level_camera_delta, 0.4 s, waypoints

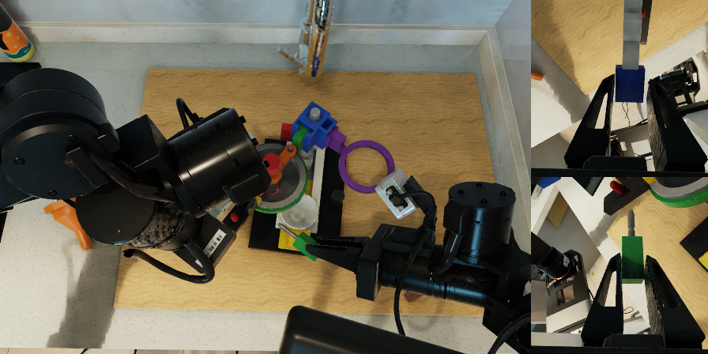R 67 510 100, -88 39 27, 47 69 55, 15. L -77 452 111, 11 98 15, 80 0 -60, 21. Camera 706, 0 93 36, 100 0 0

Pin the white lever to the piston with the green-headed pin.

R480497512501499501485 L513509498499503501488
